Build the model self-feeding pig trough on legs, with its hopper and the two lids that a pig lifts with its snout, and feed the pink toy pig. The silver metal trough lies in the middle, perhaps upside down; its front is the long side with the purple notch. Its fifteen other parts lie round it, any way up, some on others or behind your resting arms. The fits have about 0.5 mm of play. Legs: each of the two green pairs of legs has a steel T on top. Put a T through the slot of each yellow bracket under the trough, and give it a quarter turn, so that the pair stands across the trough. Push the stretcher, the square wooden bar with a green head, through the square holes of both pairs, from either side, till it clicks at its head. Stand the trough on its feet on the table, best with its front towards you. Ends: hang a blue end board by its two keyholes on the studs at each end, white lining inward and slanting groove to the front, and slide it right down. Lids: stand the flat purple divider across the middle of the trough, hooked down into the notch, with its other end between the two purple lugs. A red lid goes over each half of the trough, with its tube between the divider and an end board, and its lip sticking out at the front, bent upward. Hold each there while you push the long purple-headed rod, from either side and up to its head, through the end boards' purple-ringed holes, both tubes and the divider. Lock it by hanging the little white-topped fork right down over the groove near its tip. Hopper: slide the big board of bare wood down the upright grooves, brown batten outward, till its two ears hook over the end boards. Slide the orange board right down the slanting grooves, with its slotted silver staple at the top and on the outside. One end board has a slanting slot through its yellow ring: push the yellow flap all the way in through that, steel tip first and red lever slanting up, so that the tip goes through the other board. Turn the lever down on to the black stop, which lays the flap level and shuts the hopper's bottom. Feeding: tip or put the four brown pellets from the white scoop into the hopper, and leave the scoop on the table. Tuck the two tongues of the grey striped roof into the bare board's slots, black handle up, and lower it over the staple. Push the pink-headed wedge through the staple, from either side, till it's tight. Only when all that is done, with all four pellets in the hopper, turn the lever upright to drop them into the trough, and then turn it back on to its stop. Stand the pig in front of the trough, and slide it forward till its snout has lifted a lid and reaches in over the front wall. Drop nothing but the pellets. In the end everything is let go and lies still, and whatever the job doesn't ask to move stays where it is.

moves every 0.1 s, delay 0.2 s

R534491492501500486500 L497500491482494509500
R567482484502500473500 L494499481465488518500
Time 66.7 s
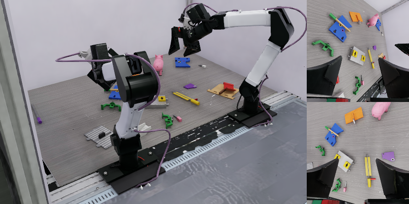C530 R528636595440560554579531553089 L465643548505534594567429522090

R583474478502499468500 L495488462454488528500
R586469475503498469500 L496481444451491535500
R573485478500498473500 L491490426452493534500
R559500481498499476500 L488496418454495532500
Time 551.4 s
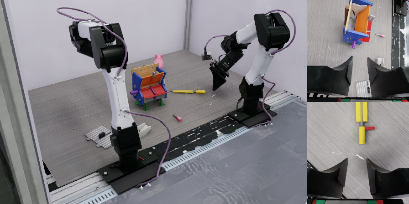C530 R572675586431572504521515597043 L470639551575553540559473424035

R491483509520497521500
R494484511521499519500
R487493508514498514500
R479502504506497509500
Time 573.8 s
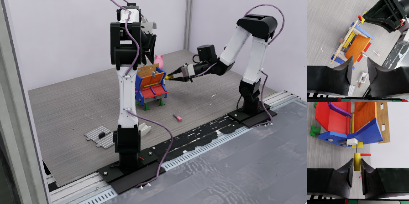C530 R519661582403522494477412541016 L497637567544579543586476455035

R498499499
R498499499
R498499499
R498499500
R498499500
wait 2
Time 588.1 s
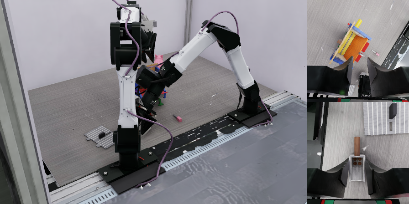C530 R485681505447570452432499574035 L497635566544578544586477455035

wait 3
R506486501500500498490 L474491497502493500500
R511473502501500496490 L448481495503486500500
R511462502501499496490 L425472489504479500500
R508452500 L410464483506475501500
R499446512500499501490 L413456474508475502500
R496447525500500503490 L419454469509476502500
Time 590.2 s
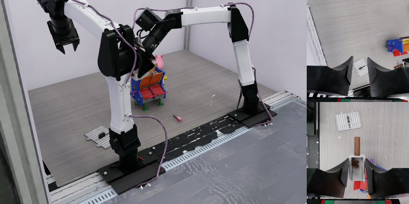C530 R483632540436566461443493582036 L421609531486570570592484535035

R507522539499501487490 L502488495502499502500
R506526534499501487490 L502488495502499502500
R502524527499501489490 L501489496503499503500
R498520522499501492490 L501492497502499502500
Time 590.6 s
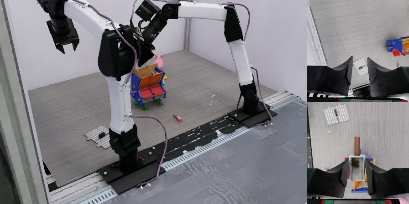C530 R483632555437570466448495585036 L422608531486570570593484535035

R498515512498500494490 L500495498
R500512506498499496490 L498499500
R503510502498498496490 L497502501
R504508501499498497490 L497502501
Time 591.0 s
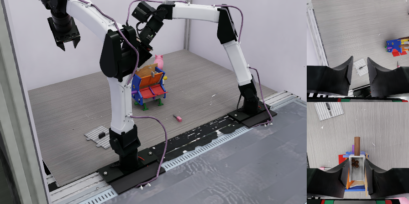C530 R481635560439572468451497587036 L422605529484568571593485535035

R504508501499498497490 L498502502
R504508501499498496490 L498502502
R503507501498498497490 L498502502
R502507501499499497490 L498502502
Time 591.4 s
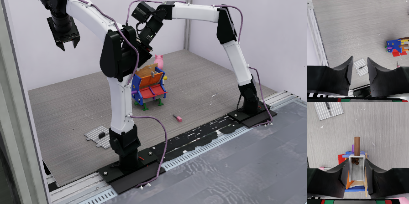C530 R482635560440573467450497586036 L422605529484568571592485535035

R502504500 L498502502
L499502501
R500498499
R499498499
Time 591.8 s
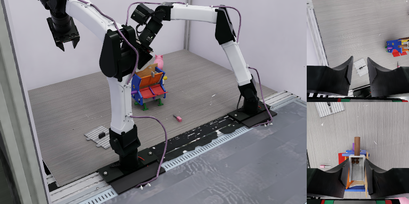C530 R482637561442574466449500586036 L422606530484568571592485535035

R499498499
R499498499
R499498499
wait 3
R496498496494499509490
R493498491488498518490
R495498491486498523490
R494488497486500527490
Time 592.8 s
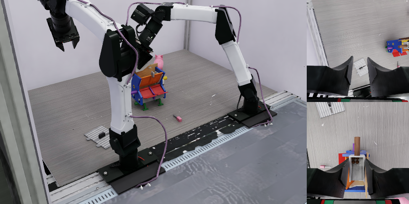C530 R483640559441571462448502585036 L422606530484569571592485535035

R491479501488501529490
R491480501489500528490
R492480501490500526490
R494479502491500524490
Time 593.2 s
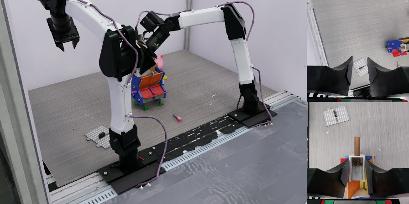C530 R484642559429554455448504586036 L422606530484569571592485535035

R496479502492500522490
R499479502493500521490
R501479502493500520490
R502480502493500520490
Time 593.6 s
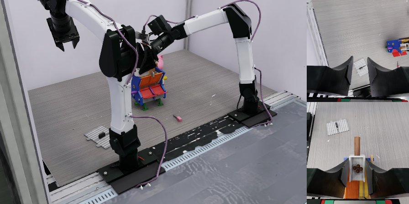C530 R484641560421537451448503586036 L422606530484569571592485535035

R503480502493500519490
R503481502494500519490
R503484503494500518490
R504486503493500517490
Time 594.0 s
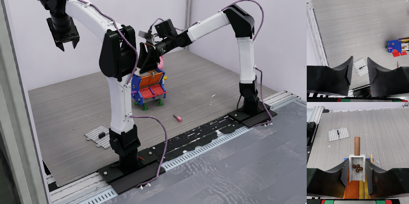C530 R485641560417523449448503586036 L422606530484569571592485535035

R503487505494501515490
R502489507494502513490
R500493506496502510490
R500499505497502506490
